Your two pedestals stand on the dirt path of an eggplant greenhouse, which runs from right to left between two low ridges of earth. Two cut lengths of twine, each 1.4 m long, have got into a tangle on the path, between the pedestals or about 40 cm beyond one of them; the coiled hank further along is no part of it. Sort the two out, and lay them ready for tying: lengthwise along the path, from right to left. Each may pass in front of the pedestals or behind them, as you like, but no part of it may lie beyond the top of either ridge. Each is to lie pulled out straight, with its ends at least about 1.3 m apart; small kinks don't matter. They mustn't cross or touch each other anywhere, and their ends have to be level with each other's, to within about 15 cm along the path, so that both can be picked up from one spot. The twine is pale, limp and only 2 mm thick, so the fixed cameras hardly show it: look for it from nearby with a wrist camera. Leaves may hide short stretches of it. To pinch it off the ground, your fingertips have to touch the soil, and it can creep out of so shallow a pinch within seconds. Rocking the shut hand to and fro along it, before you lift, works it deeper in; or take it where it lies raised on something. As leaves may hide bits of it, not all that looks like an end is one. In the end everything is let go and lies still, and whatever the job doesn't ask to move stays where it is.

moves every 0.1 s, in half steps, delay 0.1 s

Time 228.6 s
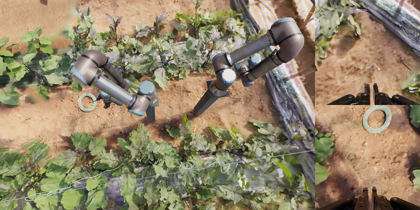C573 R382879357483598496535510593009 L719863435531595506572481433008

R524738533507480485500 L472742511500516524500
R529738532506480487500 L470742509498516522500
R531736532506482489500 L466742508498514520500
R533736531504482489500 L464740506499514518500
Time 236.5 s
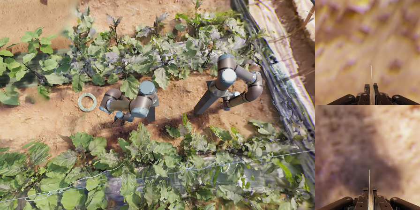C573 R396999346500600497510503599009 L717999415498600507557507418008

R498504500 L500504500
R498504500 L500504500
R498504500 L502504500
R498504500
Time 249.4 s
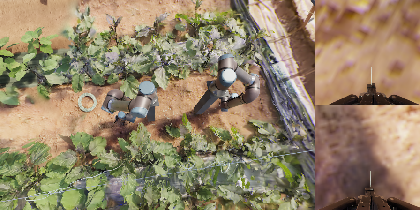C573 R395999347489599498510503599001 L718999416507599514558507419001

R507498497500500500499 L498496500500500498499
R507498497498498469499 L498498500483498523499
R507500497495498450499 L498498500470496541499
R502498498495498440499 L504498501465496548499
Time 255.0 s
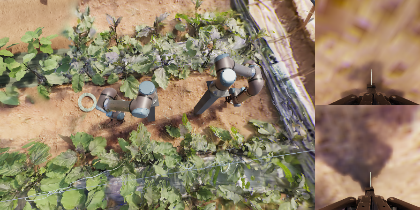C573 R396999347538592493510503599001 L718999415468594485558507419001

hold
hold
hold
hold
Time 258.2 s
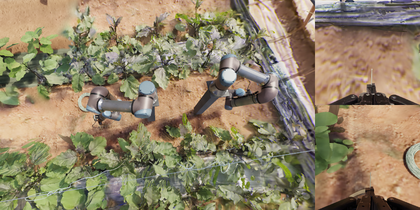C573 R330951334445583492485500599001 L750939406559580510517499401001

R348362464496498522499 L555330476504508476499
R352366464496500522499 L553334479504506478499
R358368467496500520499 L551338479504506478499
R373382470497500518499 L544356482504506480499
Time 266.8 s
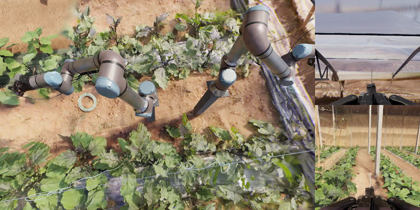C573 R284719334404525491490500600001 L780719406596525515516500401001

R596348660499524504499 L421370652500474498499
R590368683500526502499 L422392669500470498499
R582396704500530502499 L425416683500466498499
R574418717500532502499 L427434694500464498499
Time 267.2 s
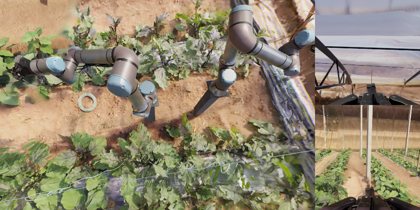C573 R295700353403523499499500600001 L771703423594524525526500403001

R568434728502534502499 L430446701500464498499
R563446733502534502499 L432454705500464498499
R559454729501534504499 L435460699503464496499
R556458722501532504499 L438466694503466496499
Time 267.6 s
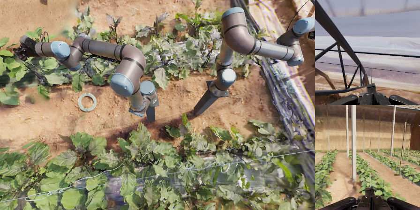C573 R303691380403522513513500599001 L763696447589523539540500409001

R549464696501528506499 L446470671503470494499
R543466673501524506499 L452472650503474494499
R534472634501518504499 L462478615503480494499
R526478600501514504499 L471484588503484496499
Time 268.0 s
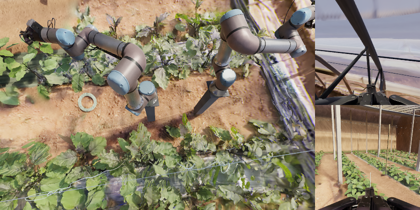C573 R309687405405520525525500597001 L756692468583521551552500415001

R516484566502510502499 L481490558503490496499
R509492538500506502499 L490494535500494498499
R504494521 L494496519
R502496511 L498496510
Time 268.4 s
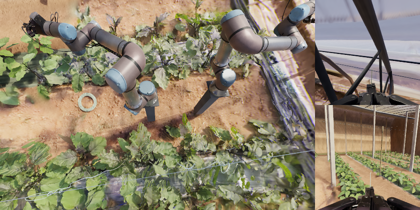C573 R311685414406519529530500595001 L754691476581519555556500417001

R501496504 L499498504
hold
hold
hold
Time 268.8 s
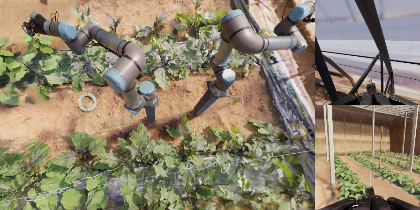C573 R312685415406519530530500595001 L753690477581519556557500418001

hold
hold
hold
hold
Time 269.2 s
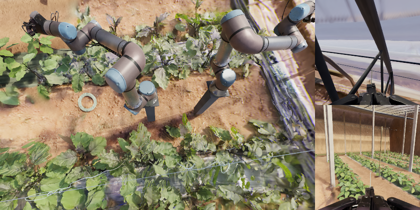C573 R312685415406519530530500595001 L753690477581519556557499418001

hold
hold
hold
hold
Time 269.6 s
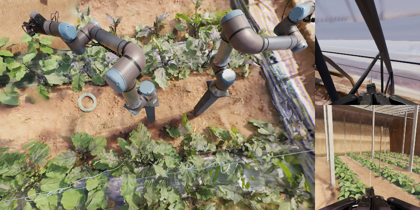C573 R312685415406519530530500595001 L753690477581519556557499418001

hold
hold
hold
hold
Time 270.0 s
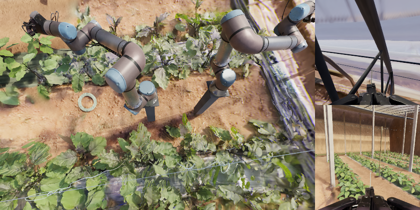C573 R312685415406519530530500595001 L754690477581519556557499418001

hold
hold
hold
hold
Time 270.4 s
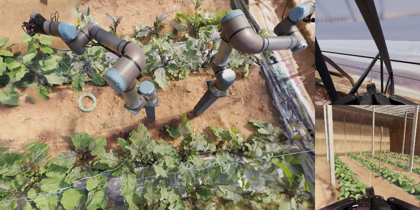C573 R312685415406519530530500595001 L754690477581519556557499418001

hold
hold
hold
hold
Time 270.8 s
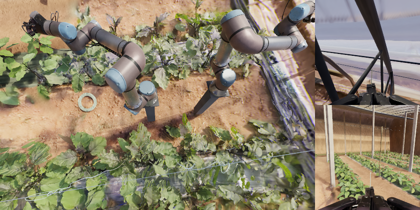C573 R312685415406519530530500595001 L754690477581519556557499418001

hold
hold
hold
hold
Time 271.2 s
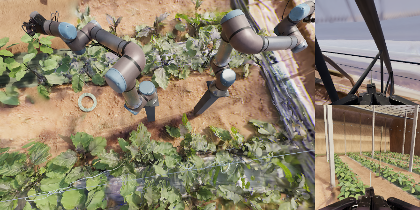C573 R312685415406519530530500595001 L754690477581519556557499418001

hold
hold
hold
hold
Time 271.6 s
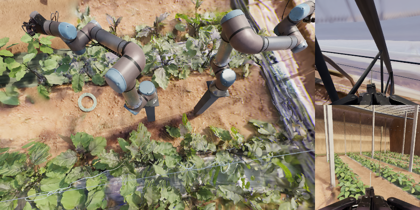C573 R312685415406519530530500595001 L754691477581519556557499418001

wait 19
R505522495 L504520489500502502499
R512544488501498496499 L506540477
R525590474499498494499 L515586452497506506499
R536630462498496489499 L523624433497510508499
R546672450497496485499 L525670419494512513499
R554704441495496483499 L527704411491514515499
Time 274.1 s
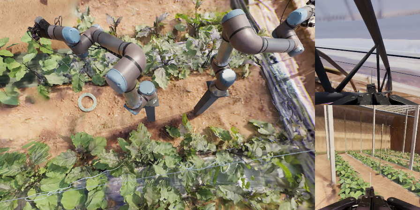C573 R314694413407521529530500596001 L755699472582521554555500416001

R556726439495496481499 L523732419490512519499
R556738441494496479499 L518748426488510520499
R553746447494496477499 L511758441488508522499
R548754452492496476499 L505764452487506524499
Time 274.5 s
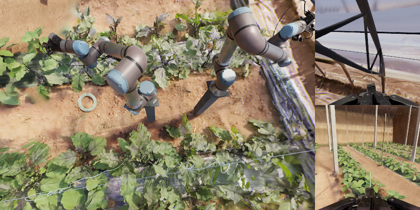C573 R320720406408529527528500596001 L758725463583529548551500414001

R543756455493496474499 L499766461485504526499
R540758459493496474499 L496768469485504526499
R539758463493496472499 L491770474485502528499
R537760466493496470499 L488770477485502528499
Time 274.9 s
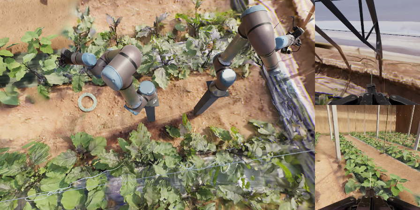C573 R325751400411539524526500596001 L759757458580540545549500413001

R538760468492496468499 L484770479484502530499
R538760470492496468499 L479770480482500531499
R542760473490498466499 L475770481480500533499
R544760473490498464499 L471770480479500535499
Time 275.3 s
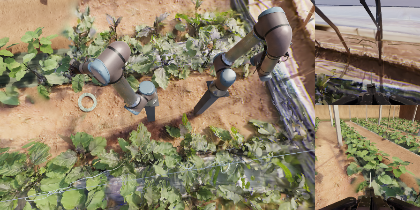C573 R330783397417551521525500597001 L758790455575552541548500412001

R545762476489498459499 L467770482479498539499
R549762479490500455499 L462770483476498540499
R550762481488500453499 L461770483476496542499
R554762484487500449500 L456770484474494544499
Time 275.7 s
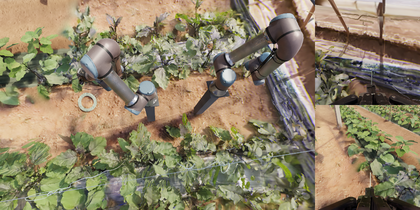C573 R335814394426565518524500597001 L754822453565567536548500413001

R554760486483504448499 L454770483472490544499
R556760486482508446499 L450770483470486543499
R556760486478520445499 L450770483466478542499
R554760486474528444499 L448768482462470542499
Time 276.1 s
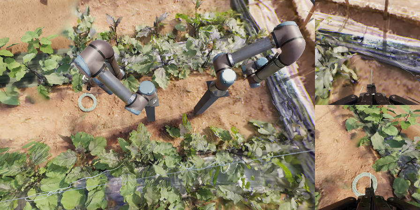C573 R341846392442580515526501597001 L749854451551581529552499414001

R553762487468548443499 L448768482458454541499
R551762487466564443499 L446768482455440543499
R549754487463588446499 L446768484454418540499
R549746487465608449499 L444766484452400538499
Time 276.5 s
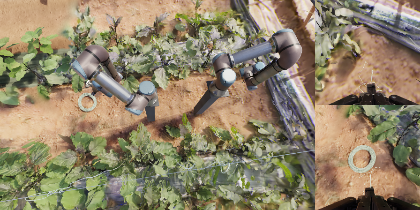C573 R347877391465593511543505590001 L744886449531593521566495425000

R547722488469624460499 L442756483458380531499
R547702488474636467499 L440746483463368526499
R547674490480642476499 L440726483470358519499
R544654492483646485499 L440710483475352514499
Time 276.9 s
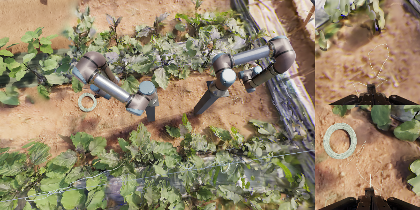C573 R353905390488599508582505558001 L738917447510599513593495464000

R546634492488648490499 L440692483482348509499
R548620493491650492499 L438680482487346506499
R552608495496650491499 L434666484491346504499
R556598496500652490499 L430658483495346505499
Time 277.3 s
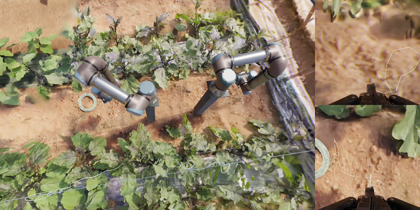C573 R358921389499600506600501499001 L731941445500600507596498527000

R562588497504650489499 L424648484497346508499
R567582498507650485499 L419640485499346508499
R569572499511646484499 L415630484502352511499
R569566501513640484499 L415620484504356513499
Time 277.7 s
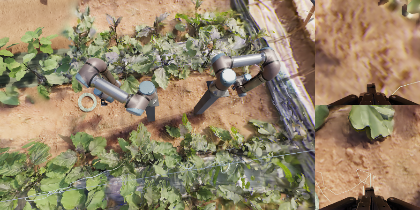C573 R365932388507600505580497440001 L723959443494600503561501579000

R563556501515624484499 L421604485504374513499
R557548500515608486499 L429590487506390511499
R545538500512582488499 L445570490504414509499
R535528500510562492499 L457554492505436507499
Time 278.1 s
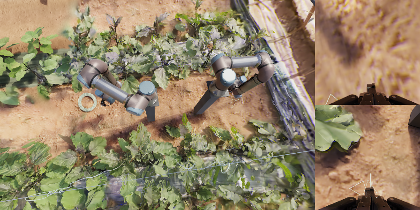C573 R373939388516599504538498407001 L714972441489599500511501599000

R522518500507540493499 L471536495503458505499
R514512501505524497499 L480522496501476504499
R508506501502512498499 L488512500500486502499
R504504501500506498499 L492506501500494502499
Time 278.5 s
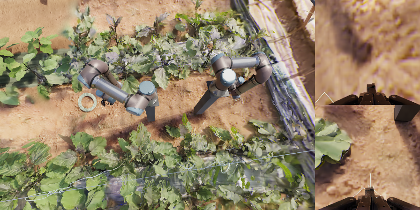C573 R376942388520598504518500402001 L710977441487599499489500599000

L494504499
L494504499
L496502499
hold
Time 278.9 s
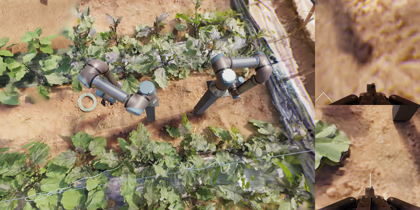C573 R376942388521598504516500401001 L709977441486599498487500599000

hold
hold
hold
hold
